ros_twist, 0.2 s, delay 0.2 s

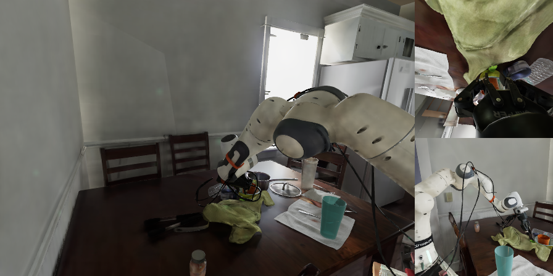R 645 -341 91, -3 -43 -90, 99 8 -8, 38. Camera 200 552 586, 59 -78 -21, -79 -61 3

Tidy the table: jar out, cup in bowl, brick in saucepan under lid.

twist: {linear: {x: 0.001, y: -0.022, z: -0.043}, angular: {x: -0.02, y: -0.02, z: -0.01}}
gripper: {position: 0.038}
